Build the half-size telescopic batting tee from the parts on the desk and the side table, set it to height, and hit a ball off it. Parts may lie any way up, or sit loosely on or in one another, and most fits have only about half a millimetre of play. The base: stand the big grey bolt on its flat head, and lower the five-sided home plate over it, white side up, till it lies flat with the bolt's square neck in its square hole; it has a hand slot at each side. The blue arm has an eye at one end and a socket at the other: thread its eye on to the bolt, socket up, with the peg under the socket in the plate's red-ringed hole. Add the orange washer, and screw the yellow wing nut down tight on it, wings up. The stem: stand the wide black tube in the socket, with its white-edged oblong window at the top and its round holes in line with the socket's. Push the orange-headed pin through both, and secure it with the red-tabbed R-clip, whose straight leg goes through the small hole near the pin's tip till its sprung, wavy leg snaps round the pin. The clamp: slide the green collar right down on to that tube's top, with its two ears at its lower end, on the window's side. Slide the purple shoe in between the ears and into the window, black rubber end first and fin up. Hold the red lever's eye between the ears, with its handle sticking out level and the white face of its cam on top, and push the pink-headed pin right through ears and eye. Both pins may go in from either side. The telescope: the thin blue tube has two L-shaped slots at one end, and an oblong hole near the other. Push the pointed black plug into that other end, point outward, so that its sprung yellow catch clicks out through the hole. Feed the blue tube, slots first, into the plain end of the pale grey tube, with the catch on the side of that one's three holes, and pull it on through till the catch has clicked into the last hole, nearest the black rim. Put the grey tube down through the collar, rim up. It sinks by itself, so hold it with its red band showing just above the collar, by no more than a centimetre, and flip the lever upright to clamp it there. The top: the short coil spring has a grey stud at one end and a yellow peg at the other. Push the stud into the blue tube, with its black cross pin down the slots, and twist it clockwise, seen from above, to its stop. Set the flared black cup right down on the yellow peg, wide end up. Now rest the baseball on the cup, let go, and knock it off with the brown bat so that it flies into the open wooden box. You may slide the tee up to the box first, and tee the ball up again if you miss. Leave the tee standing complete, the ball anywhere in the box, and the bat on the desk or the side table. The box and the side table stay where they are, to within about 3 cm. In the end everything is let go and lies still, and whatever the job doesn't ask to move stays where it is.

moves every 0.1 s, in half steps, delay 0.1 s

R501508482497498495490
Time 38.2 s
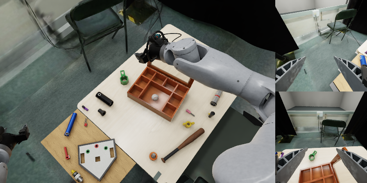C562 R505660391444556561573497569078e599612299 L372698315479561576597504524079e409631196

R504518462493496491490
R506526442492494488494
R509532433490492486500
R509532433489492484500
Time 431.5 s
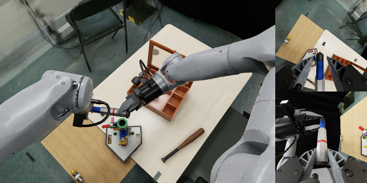C562 R485650310420526446519596518026e582578316 L458656318493597522514479597038e407594247

L489504502
L494502501
hold
hold
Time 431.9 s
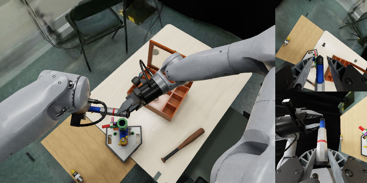C562 R485650310420526446519596518026e582578316 L457656318493597522514479597038e407594246

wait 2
L500500500500500500461
L500500500500500500461
L500500500500500500474
L500500500500500500481
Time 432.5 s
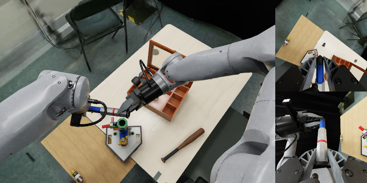C562 R485650310420526446519596518026e582578316 L457656318493597522514479597019e407594246

L500500500500500500481
L500500500500500500481
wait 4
L511498498
L519496497
L527496495
L527494495
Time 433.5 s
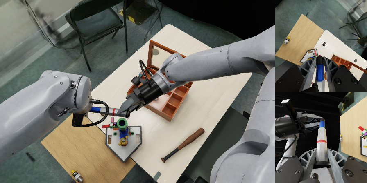C562 R485651310420526446520596518026e582578316 L459656318494597522513479597019e407594247

L525494496
L521496497
L519496497
L519496497
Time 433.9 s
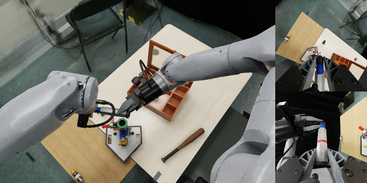C562 R485651310420526446520596518026e582578316 L463655317494597522514479597019e409594249

L517496497
L517496497
L519496497
L519496497
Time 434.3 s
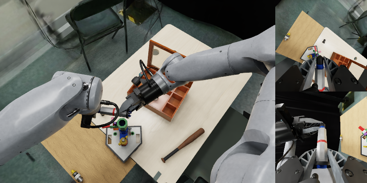C562 R485650310420526446520596518026e582578316 L465655316494597522513479597019e410594250

L513496498
L506498499
hold
hold
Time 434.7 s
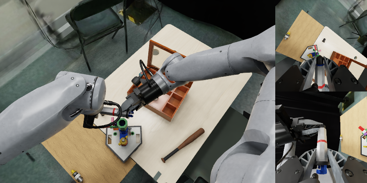C562 R485650310420526446520596518026e582578316 L467654316494597522514479597019e410594251

hold
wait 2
L500500500500500500516
L500500500500500500516
L500500500500500500513
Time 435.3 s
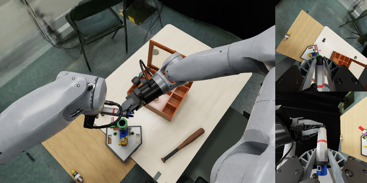C562 R485650310420526446519596518026e582578316 L467654316494597522514479597026e410593251

hold
hold
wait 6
R507504497497504504490 L501484496
R511508496493508507490 L501470492
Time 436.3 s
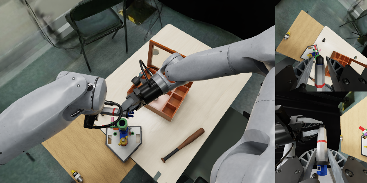C562 R485650310420525446519597518026e582578316 L467654316494597522514479597033e410593251

R520518489486516512490 L503454492504500499510
R525524484482520513490 L503446492509502497510
R520528489477522514490 L506470499521506494506
R510528500477524516490 L507496505532508491500
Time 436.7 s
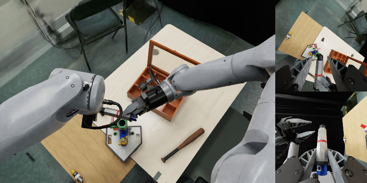C562 R488653309412513454511599506026e585583315 L468646315495596527515474595042e409591249

R488532522477524516490 L506520499530508491500
R467534539477522514490 L506524499530508491500
R474524524486512508490 L505520497517504493500
R470520521491506505490 L503518494513504494500
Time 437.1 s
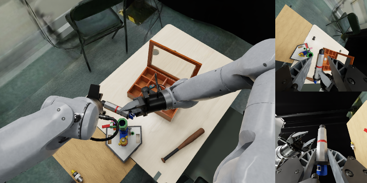C562 R485657315405497469500600491026e581593317 L470648316503588548518453586043e403598240

R458514542490510509490 L505514505519506493500
R450516546490510509490e462548508 L504520499519506493500
R450518542489508506490e465552502 L504520499521506494500e494554450
R451518548488510508490 L506522499521506494500e495556446
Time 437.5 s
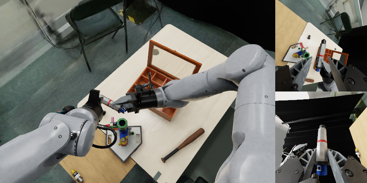C562 R477660324403490476493599484026e573600319 L471649318508579560519439577043e401604233

R456516541490510509490 L507524497518504491500
R462514530493508507490 L506524499524506492500
R467512525493506505490 L506524501528508493500
R479508515e491526494 L503528492513506494500
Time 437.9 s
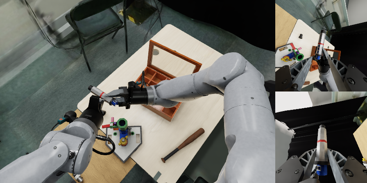C562 R469662332403483484487597479026e567607320 L472652319515566574519425563043e400613223

R491504503e505518493 L503526494515506492500
L505522505528508493500
L502536498528506493500
L505534497524506492500
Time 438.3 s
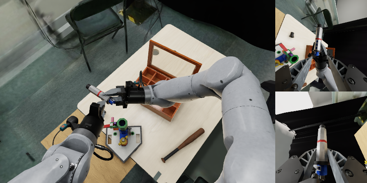C562 R467663334403482485486596478026e566610319 L474654321522550584518413547043e401617214

L503530494513504494500
L500526498513504496500
L502518500517506495500
L502524498517504495500
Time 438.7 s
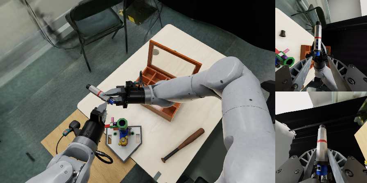C562 R467663334403482485486596478026e566610319 L475658321528536589516407532043e402621209

Re511508496 L502522500515504494500
Re511508494 L504522499511504494500
L502514498507502497500
L503510496
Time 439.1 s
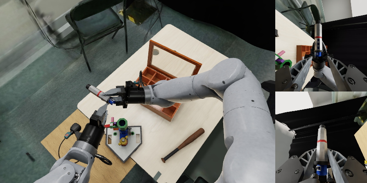C562 R467663334403482485486596478026e567611318 L475660321531525592513403522043e403623206

L502504498
L502504498
L502504498
L502502498
L502502498
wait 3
L504506513498502500488
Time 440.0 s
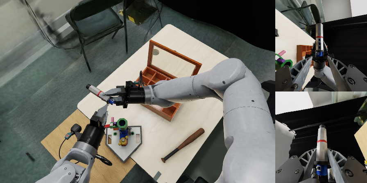C562 R467663334403482485486596478026e567611318 L475661321531525592513403521043e403624206

L506508523498502502488
L502504523500500502493
L503500521
L503502519
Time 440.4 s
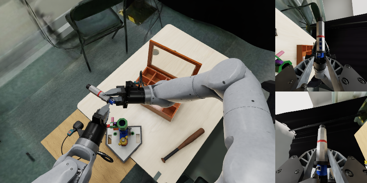C562 R467663334403482485486596478026e567611318 L476663324532526591514404523032e404625209

L503500519
L503502517
L500500512
L502500513
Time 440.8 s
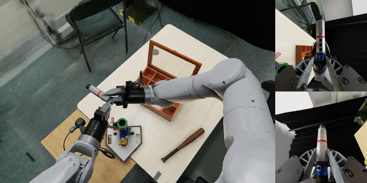C562 R467663334403482485486596478026e567611318 L477664327532526591514403522032e405626212

L502500514
L502500513
L499498508
L499498504
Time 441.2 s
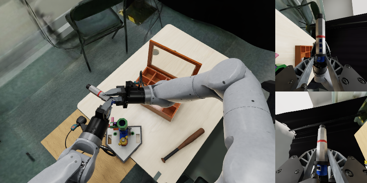C562 R467663334403482485486596478026e567611318 L478664329532526591514403522032e406627213

L497498504
L498498502
hold
L498498502
L498498502
L498498502
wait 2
L500498502500500500494
L500498502498500500494
L500500500500500500489
L500498500500502500489
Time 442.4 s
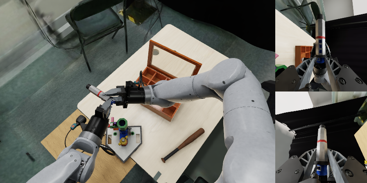C562 R467663334403482485486596478026e567611318 L478664329532526591514404523025e406627214

L500500498500502500489
L498500500500500500489
L500502500500498500494
L500502500500500500494
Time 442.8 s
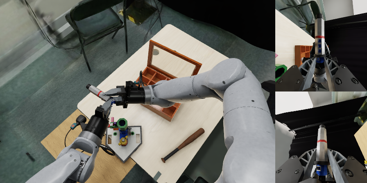C562 R467663334403482485486596478026e567611318 L478664329533526591514404523020e406627214

L500500500500500500494
L500502498500500500504
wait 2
L510500491
L521500485
L530500479
